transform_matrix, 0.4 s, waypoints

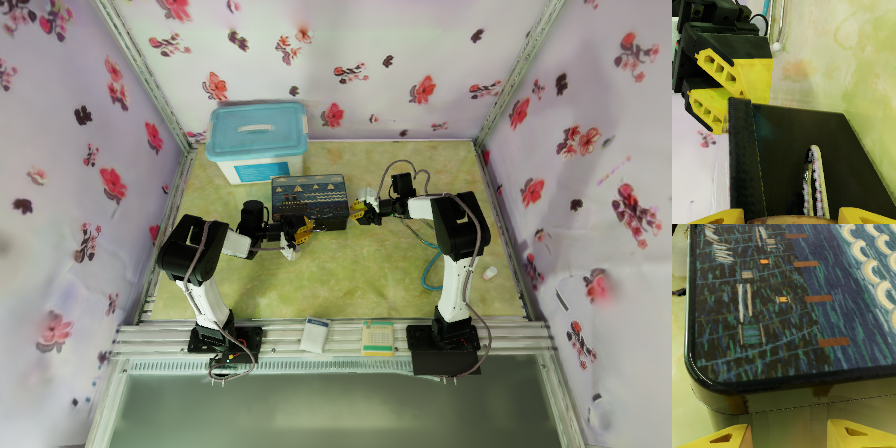R 385 -64 67, 8 93 -36, 99 -4 9, 23. L 315 76 82, 22 -94 -26, -29 19 -94, 29. Camera -165 -3 950, 50 -1 -87, -1 -100 0
right matrix: -0.071 0.995 0.076 0.385 0.366 -0.045 0.930 -0.064 0.928 0.094 -0.360 0.067; gripper: 0.023
left matrix: -0.932 -0.285 0.224 0.315 -0.284 0.191 -0.939 0.076 0.225 -0.939 -0.259 0.082; gripper: 0.029

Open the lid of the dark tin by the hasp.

right matrix: -0.078 0.997 -0.014 0.364 0.324 0.039 0.945 -0.043 0.943 0.069 -0.326 0.070
left matrix: -0.960 -0.215 0.178 0.309 -0.211 0.140 -0.967 0.057 0.183 -0.967 -0.180 0.080; gripper: 0.019
